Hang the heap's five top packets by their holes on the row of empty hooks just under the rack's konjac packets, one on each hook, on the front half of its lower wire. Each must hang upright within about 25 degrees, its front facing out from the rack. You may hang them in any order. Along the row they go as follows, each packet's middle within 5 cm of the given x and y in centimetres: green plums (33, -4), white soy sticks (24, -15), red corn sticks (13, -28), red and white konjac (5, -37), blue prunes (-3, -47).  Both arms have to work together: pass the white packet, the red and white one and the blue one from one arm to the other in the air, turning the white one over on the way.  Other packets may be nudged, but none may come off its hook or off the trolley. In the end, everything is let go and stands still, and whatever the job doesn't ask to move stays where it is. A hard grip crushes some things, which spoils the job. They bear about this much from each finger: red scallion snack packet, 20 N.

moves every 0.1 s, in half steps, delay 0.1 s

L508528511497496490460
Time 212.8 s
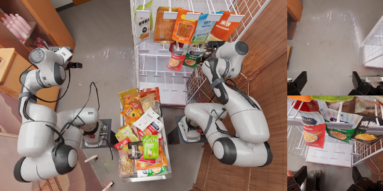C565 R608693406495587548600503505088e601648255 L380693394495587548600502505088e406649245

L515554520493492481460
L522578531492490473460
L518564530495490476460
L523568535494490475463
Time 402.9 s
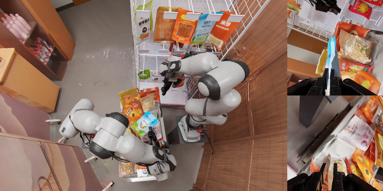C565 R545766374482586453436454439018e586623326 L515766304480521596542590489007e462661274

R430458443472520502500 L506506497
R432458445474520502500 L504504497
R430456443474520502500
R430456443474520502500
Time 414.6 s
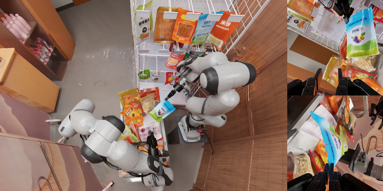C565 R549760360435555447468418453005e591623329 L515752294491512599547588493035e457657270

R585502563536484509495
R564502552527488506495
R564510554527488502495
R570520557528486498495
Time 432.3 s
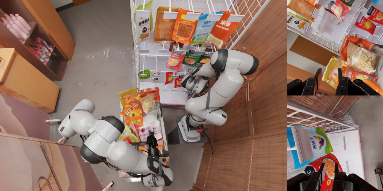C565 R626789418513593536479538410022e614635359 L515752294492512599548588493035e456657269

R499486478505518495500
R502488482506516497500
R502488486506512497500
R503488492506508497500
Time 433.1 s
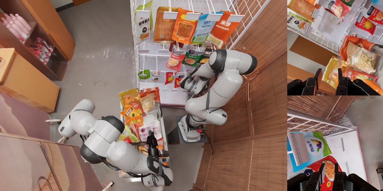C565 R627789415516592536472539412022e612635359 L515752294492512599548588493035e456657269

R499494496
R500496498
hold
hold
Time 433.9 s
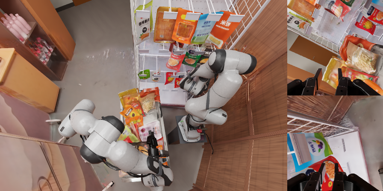C565 R626788415517591537472540413022e611634359 L515752294492512599548588493035e456657269

hold
hold
hold
hold
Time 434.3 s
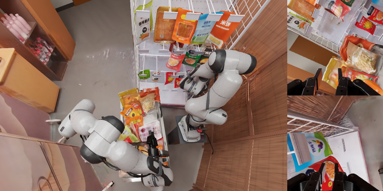C565 R626788415517591537472540413022e611634359 L515752294492512599548588493035e456657269

hold
hold
hold
hold
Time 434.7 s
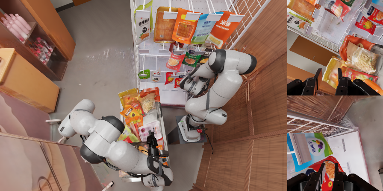C565 R626788415517591537472540413022e611634359 L515752294492512599548588493035e456657269

done
